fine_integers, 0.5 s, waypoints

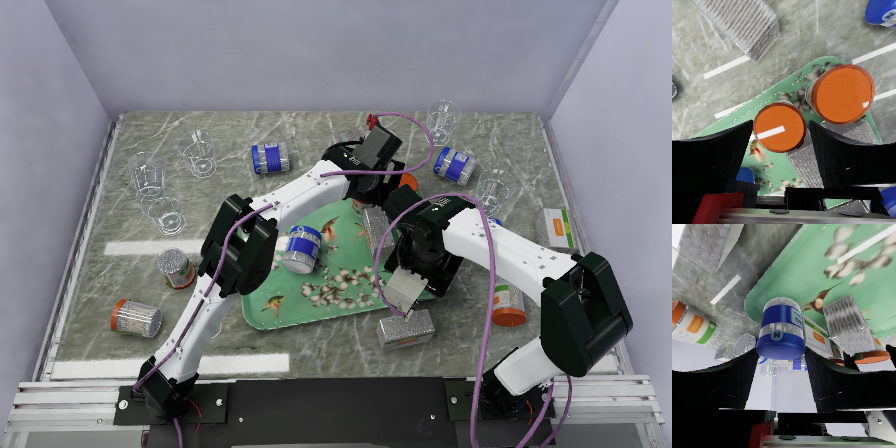R 263 -190 92, 14 -9 -99, 54 84 0, 70. L 437 -71 68, 57 -20 -79, -34 -94 0, 86. Camera -180 23 962, 51 -2 -86, -2 -100 2
26298,-19026,9191,8305,28632,-719,7026,43740,-7105,6775,28337,-5012,9634,8593

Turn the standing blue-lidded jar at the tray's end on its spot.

26197,-19031,9186,8402,28603,-666,8640,43756,-7117,7443,28169,-4953,9814,8640
